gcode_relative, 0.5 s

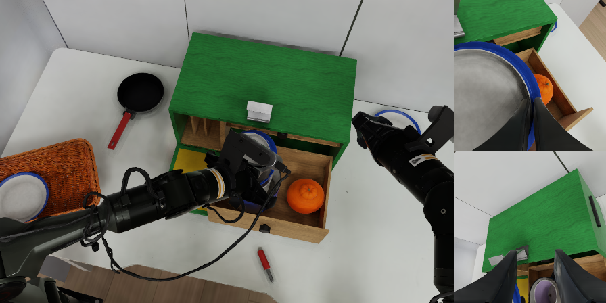R 383 -216 395, 77 38 -51, -4 -78 -63, 33. L 314 -57 271, 54 -58 -62, -53 -80 29, 3. Camera 12 -48 990, 42 8 -91, 20 -98 0

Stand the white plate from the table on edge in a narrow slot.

T1 G91 G1 X28.2 Y-33.9 Z-46.7 A-20.1 B0.7 C1.4 S25.9
T2 G91 G1 X8.2 Y-16.3 Z-38.0 A18.3 B6.8 C-3.8 S0.0
